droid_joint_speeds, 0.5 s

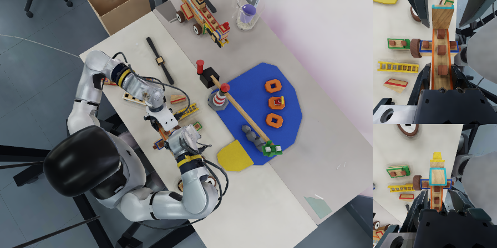R joints -124 -54 97 -20 -90 -63 -43, 187 -43 162, -23 21 -95, -97 5 25, 43. L joints -97 58 -74 -24 -78 63 -40, 187 23 138, -22 -42 -88, -97 5 23, 31. Camera 177 -135 900, 11 15 -98, 78 -63 0

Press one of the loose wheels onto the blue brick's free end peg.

[0.01, 0.01, -0.01, 0.00, 0.00, 0.00, 0.01, 0.46, -0.47, 0.14, -0.24, 0.03, 0.27, 0.38, -0.65, 1.00]
